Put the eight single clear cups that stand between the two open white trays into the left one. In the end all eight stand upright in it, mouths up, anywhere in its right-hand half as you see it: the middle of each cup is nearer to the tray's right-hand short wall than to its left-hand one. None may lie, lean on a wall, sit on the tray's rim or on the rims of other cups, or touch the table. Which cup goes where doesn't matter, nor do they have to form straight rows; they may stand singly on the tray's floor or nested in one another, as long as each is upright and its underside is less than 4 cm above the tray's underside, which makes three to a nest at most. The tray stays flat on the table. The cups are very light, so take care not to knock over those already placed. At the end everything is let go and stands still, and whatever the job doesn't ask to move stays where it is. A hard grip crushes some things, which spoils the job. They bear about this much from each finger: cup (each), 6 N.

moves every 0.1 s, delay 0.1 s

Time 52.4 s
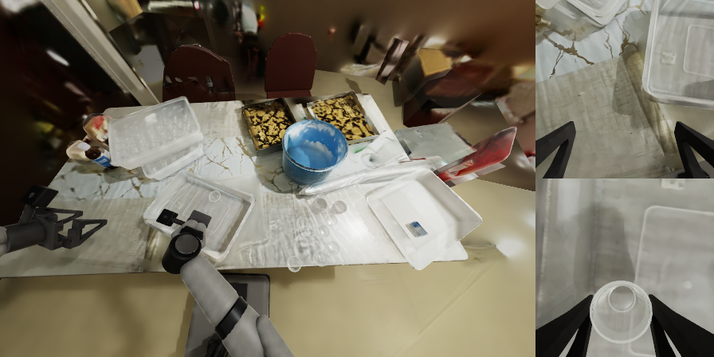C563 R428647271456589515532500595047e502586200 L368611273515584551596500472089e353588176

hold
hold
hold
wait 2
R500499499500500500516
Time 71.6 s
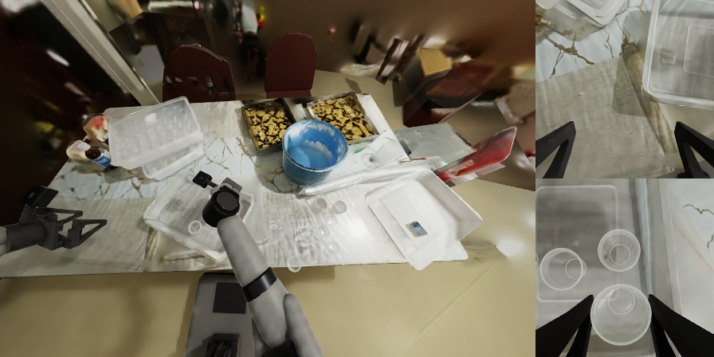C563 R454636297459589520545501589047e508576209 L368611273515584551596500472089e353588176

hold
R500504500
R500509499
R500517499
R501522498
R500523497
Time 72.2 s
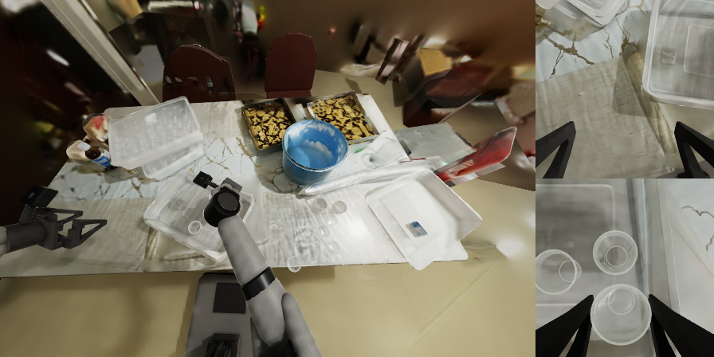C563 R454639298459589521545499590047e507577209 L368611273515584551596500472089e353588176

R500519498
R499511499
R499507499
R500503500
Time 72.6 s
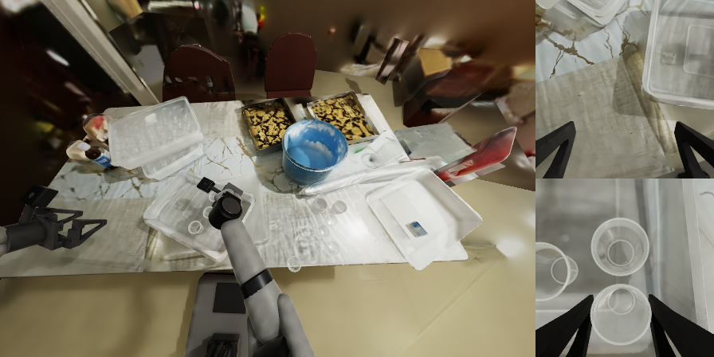C563 R453646297459589520544500590047e505579209 L368611273515584551596500472089e353588176

hold
hold
hold
hold
R501500500500500500516
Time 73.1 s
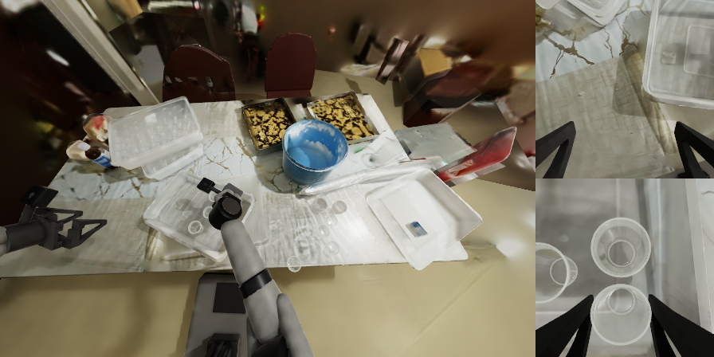C563 R453647297459589520544500590047e504579209 L368611273515584551596500472089e353588176

R501499500500500500516
R500496500500500500510
R500493500
R503476499
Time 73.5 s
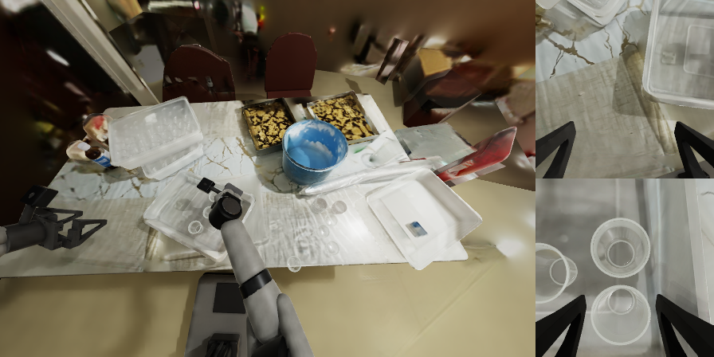C563 R453646297458589521544500590061e505579208 L368611273515584551596500472089e353588176

R506462497
R531465490499507500500
R553474486499514500500
R572493480498522499500
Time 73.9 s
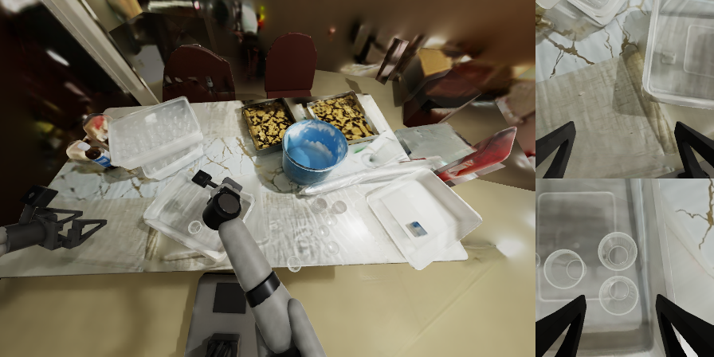C563 R458631297458587525549498587061e511577206 L368611273515584551596500472089e353588176

R575510473496525498500
R569512471496527500500
R567508473497528500500
R566505475498529500500
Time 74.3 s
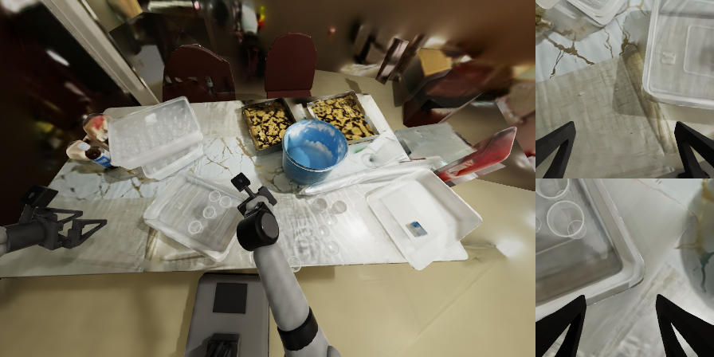C563 R487631290471588538577498563061e519582191 L368611273515584551596500472089e353588176

R564506474498530501500
R563506475498530502500
R558505477498528503500
R558504478499526502500
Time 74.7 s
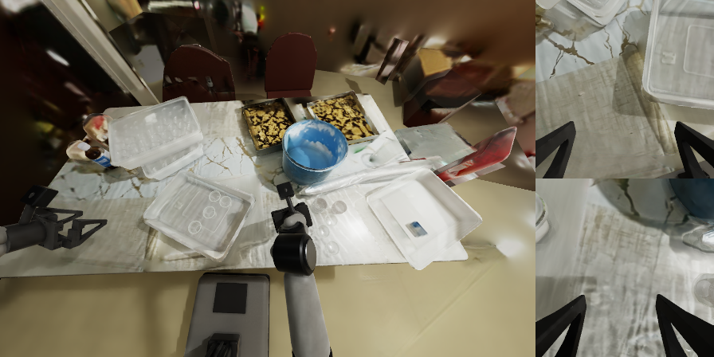C563 R516631281490588546597498525061e517590180 L368611273515584551596500472089e353588176

R560502480499525502500
R555506481499520502500
R551509483499516501500
R532516489499508501500
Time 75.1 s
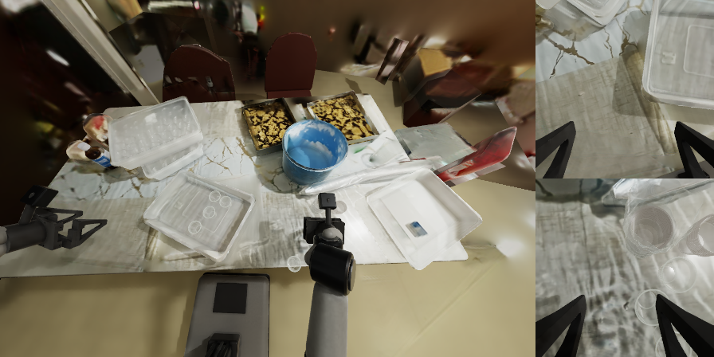C563 R541632273504588547600500493061e513593177 L368611273515584551596500472089e353588176

R518521494e502499495
R504515498
R499509498
hold
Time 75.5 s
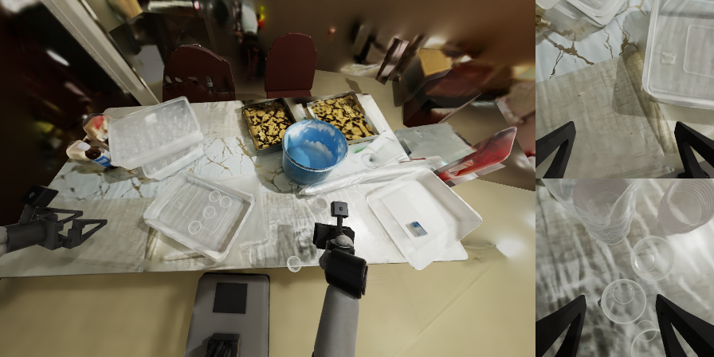C563 R548640270505589545599501487061e512594176 L368611273515584551596500472089e353588176

R499499502
R499499502
R499499501
R499498502
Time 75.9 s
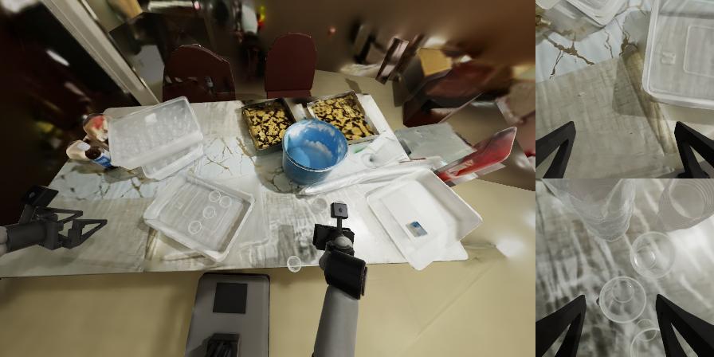C563 R548640269505589545599501487061e512594175 L368611273515584551596500472089e353588176

R498498502
R499498501
R499498501
hold
hold
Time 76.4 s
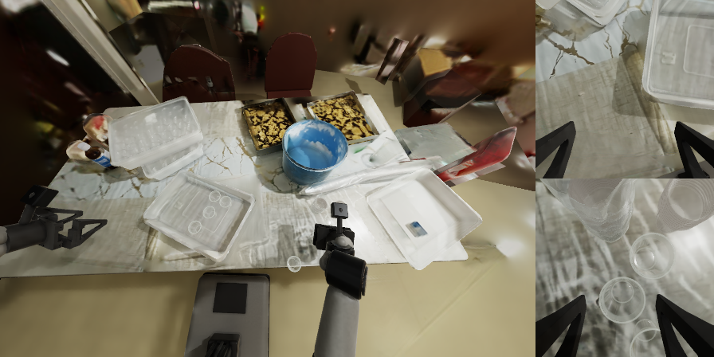C563 R548640269505589545599501487061e512594175 L368611273515584551596500472089e353588176

R500502501
R501506502
R502512502
R500516501500501500500
R497516500
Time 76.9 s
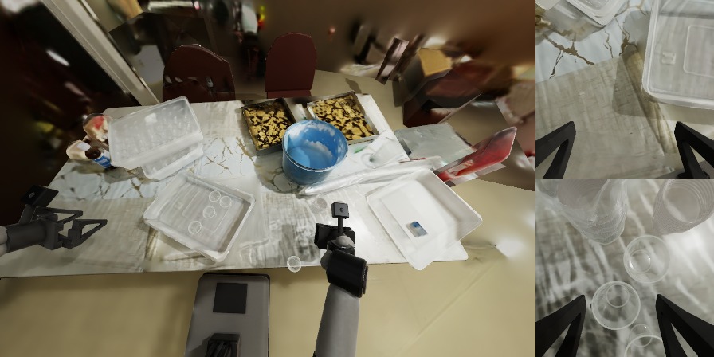C563 R550642270506589546599500487061e512594176 L368611273515584551596500472089e353588176

R496515499
R498511499
R499508499
R498505499
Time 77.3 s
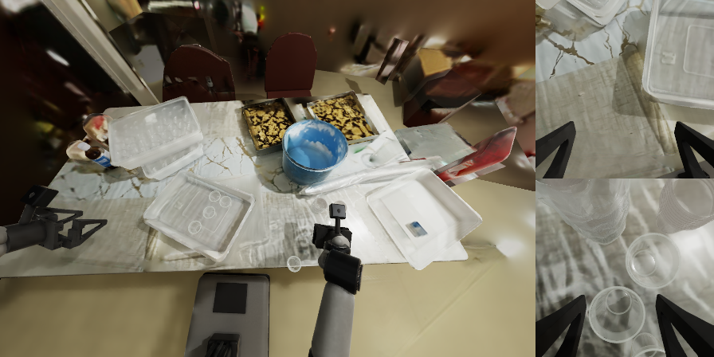C563 R550646271506589546599500487061e511595176 L368611273515584551596500472089e353588176

R498504498
R498503499
R498502499
R498502499
R498502499
R498502500
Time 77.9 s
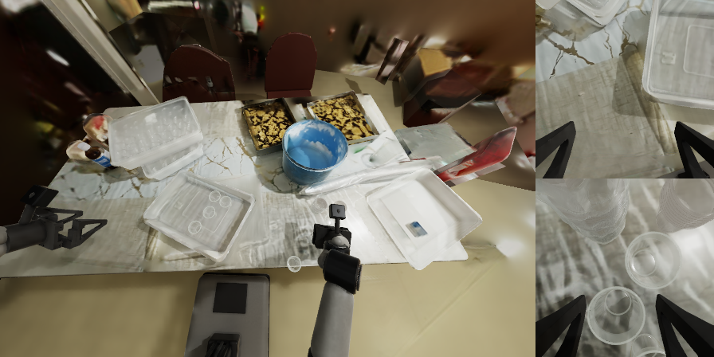C563 R549646271506589546599500487061e510595176 L368611273515584551596500472089e353588176

hold
hold
hold
hold
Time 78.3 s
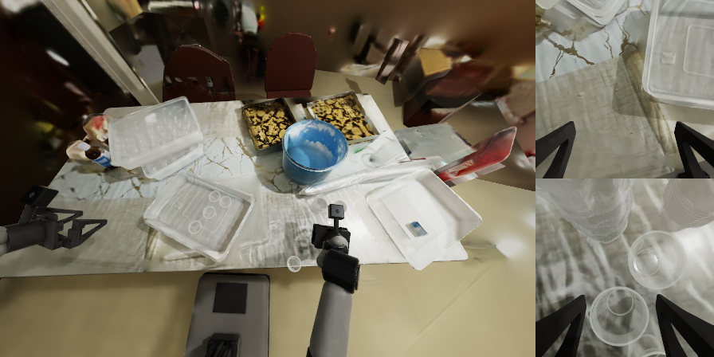C563 R549647271506589546599500487061e510595176 L368611273515584551596500472089e353588176

R500499500500500500494
R500499500500500500494
R500499500500500500488
R500499500500500500490
R500499500500500500493
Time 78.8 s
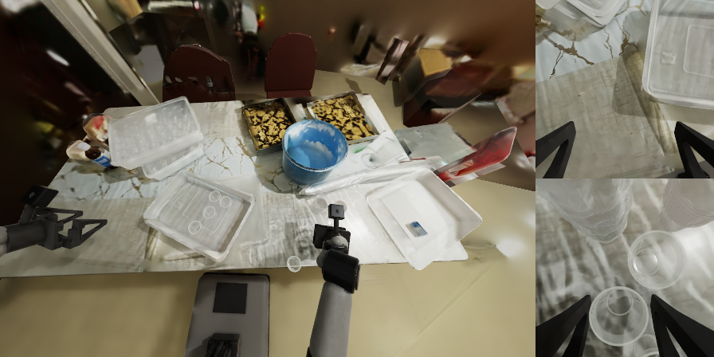C563 R549647271506589546599500487049e510595176 L368611273515584551596500472089e353588176

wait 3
R500496500
R500492500
R500474501
R501459499
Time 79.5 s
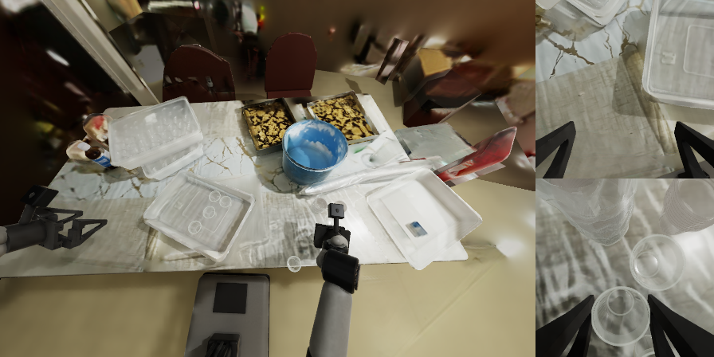C563 R548645271506589546599500487046e511594176 L368611273515584551596500472089e353588176

R486447501501492500500
R475440502501485500500
R450463500500477500500
R436487498499473500500
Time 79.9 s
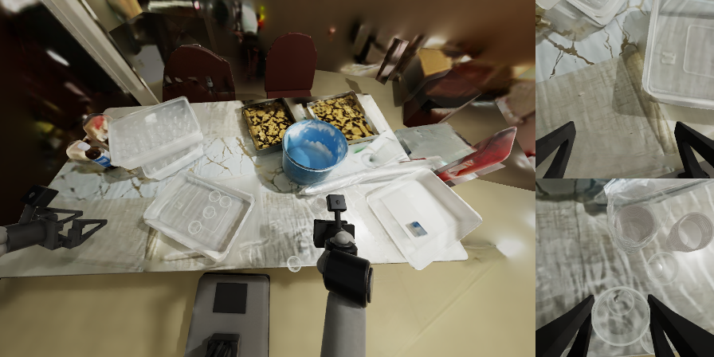C563 R541625272501588548600499500046e518590174 L368611273515584551596500472089e353588176

R423504495498468502500
R424505494498466501500
R429499496499466499500
R427498497499466500500
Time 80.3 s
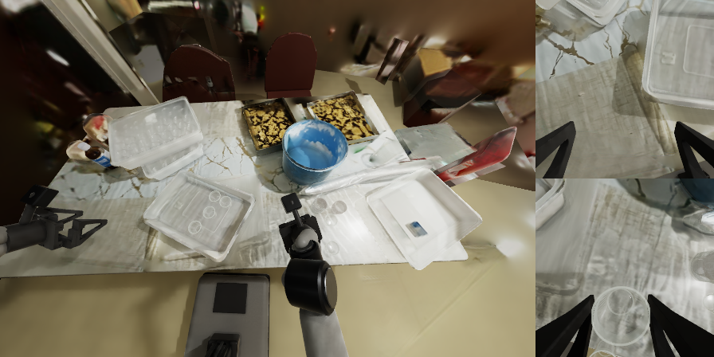C563 R512626271481589542591500542046e525585172 L368611273515584551596500472089e353588176

R429495499500470500500e519470524
R430494500500473500500e513471532
R432494502501481499500
R436493505502488499500
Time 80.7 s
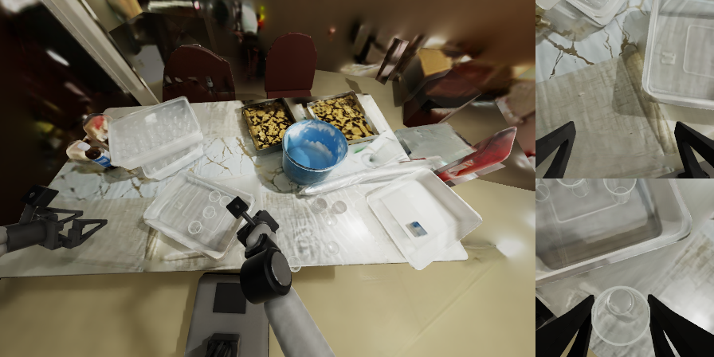C563 R481626270465589529566502575046e529577180 L368611273515584551596500472089e353588176

R430492506502495500500
R429493505
R435501506
R443510505
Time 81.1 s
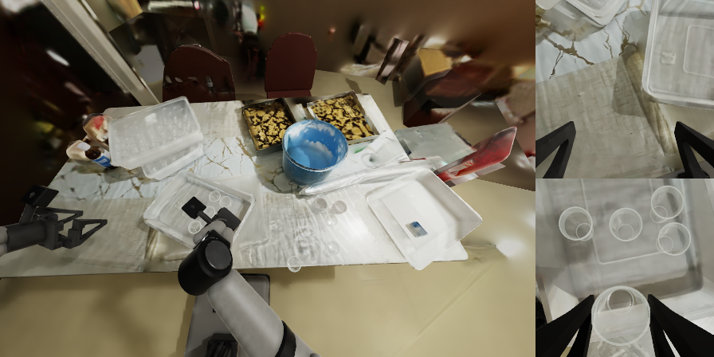C563 R454626271463589527560500580046e519580192 L368611273515584551596500472089e353588176

R467520502
R483523500e489505502
R498518500e499499500
R500511497
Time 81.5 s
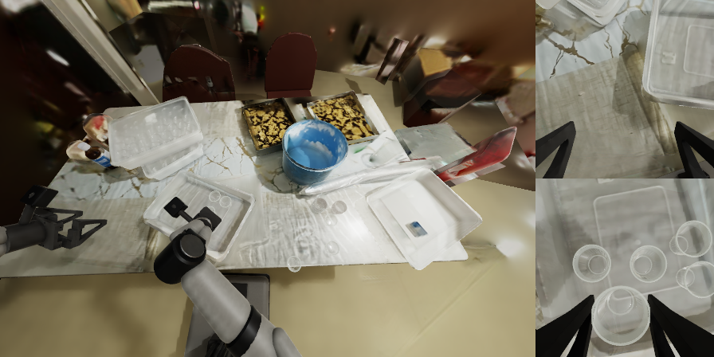C563 R442633273464589529561499579046e509585197 L368611273515584551596500472089e353588176

R500502499
hold
R501501499
hold
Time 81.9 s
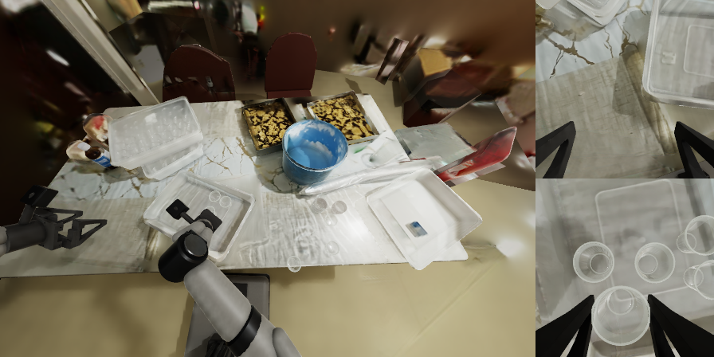C563 R441635272463589528561500579046e509585196 L368611273515584551596500472089e353588176

hold
hold
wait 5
R501505499
R501509499
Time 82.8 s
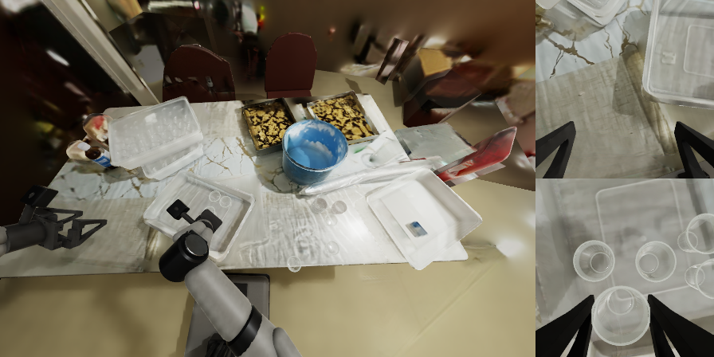C563 R441635272463589528561500579046e509585196 L368611273515584551596500472089e353588176

R501517498
R501521499
R501522498
R500518499
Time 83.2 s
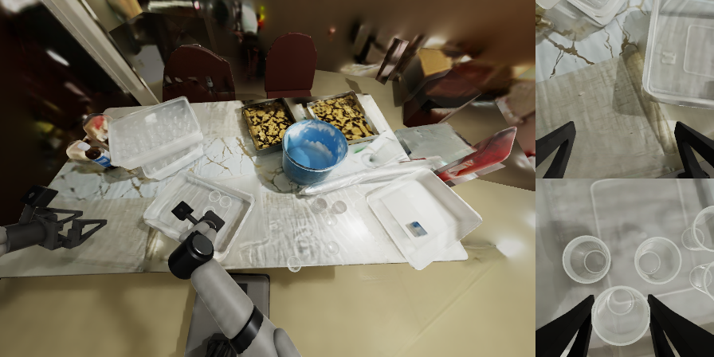C563 R442642272463589528561500580046e509586195 L368611273515584551596500472089e353588176

R499511500
R498507500
R496502501
R497499501
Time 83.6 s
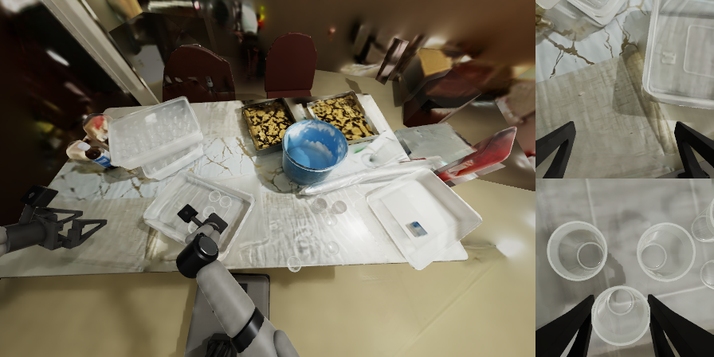C563 R443646272464589528561500580046e508587194 L368611273515584551596500472089e353588176

R498498501
R498498501
R498499501
R498499501
R498499500
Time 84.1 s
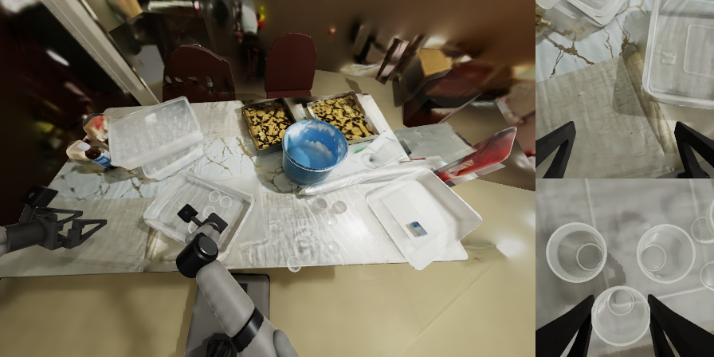C563 R443646272464589528561500580046e508587194 L368611273515584551596500472089e353588176

hold
hold
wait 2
R499498500500501500517
R500498500500501500517
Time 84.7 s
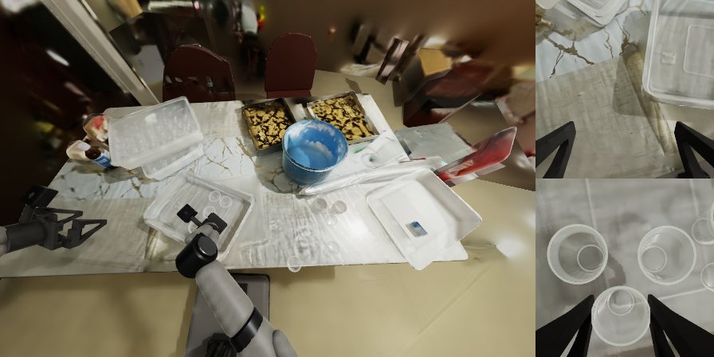C563 R442646272464589528561500579049e508587194 L368611273515584551596500472089e353588176

R500495501500500500511
R502493501
R505478499
R507464497
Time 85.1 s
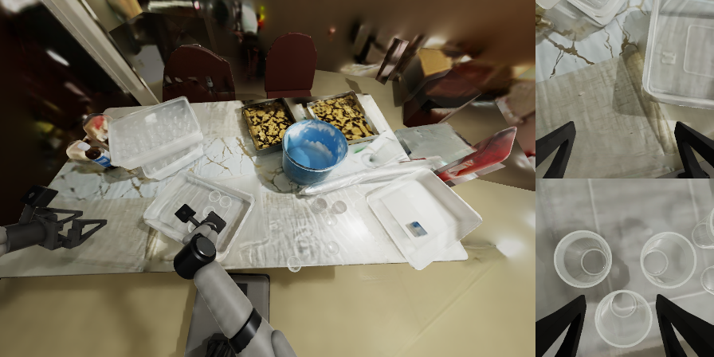C563 R441644272463588529561500579061e509586194 L368611273515584551596500472089e353588176

R528464491500490500500
R550474484499480500500
R575492480499473497500
R578500477499469496500
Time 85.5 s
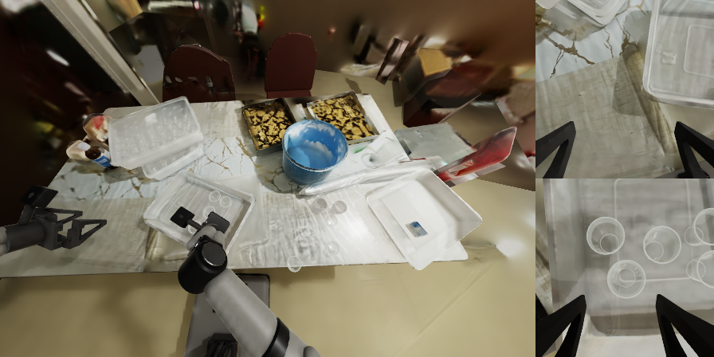C563 R451633266456587521544501590061e523575192 L368611273515584551596500472089e353588175

R575501474499468497500
R576501476499469497500
R577502477499477497500
R575502475499484497500
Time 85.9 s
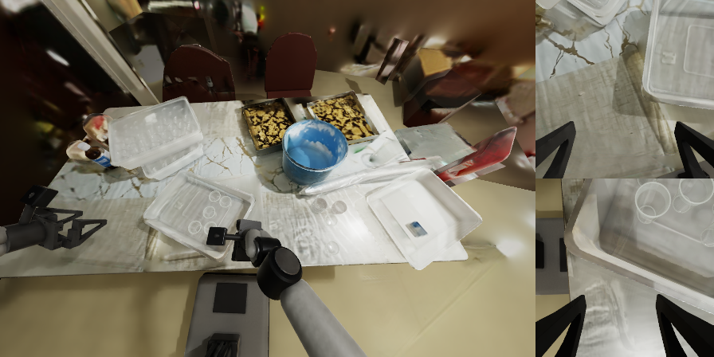C563 R477631258451587501501499600061e540551185 L368611273515584551596500472089e353588176

R571502472498492498500
R571501474498498498500
R566502480
R560505483
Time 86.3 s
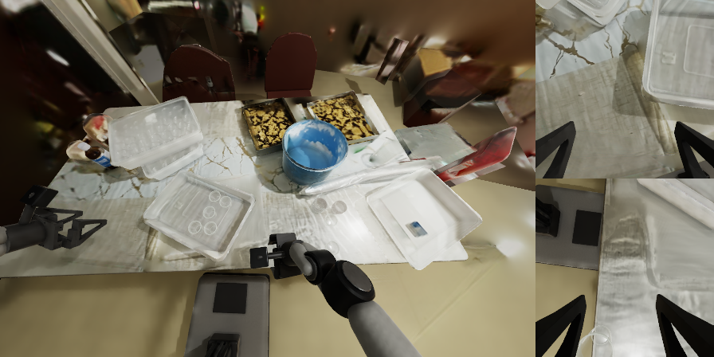C563 R504633247453588494488500599061e544536180 L368611273515584551596500472089e353588176

R539512489
R523517494
R507512499
R500506502
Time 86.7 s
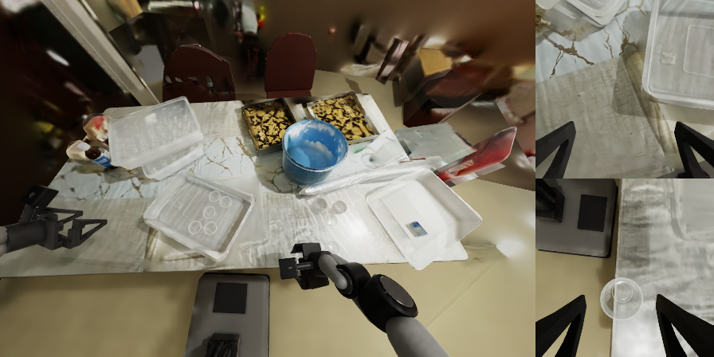C563 R518638241454589494490502599061e545534178 L368611273515584551596500472089e353588176

R500501504
R501498505
R501497504
R501498504
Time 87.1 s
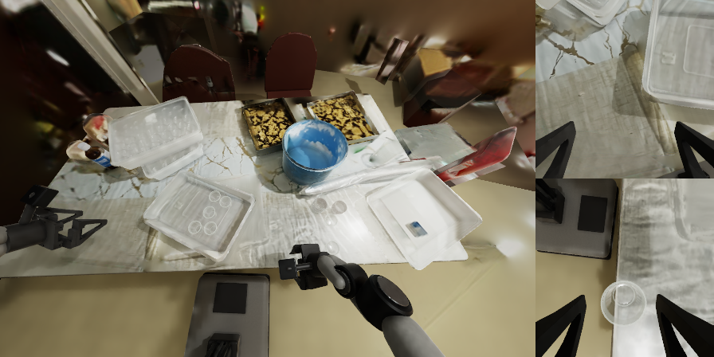C563 R518639241454588494490502599061e545536178 L368611273515584551596500472089e353588176

R501498504
R501498504
R502498503
R501499502
hold
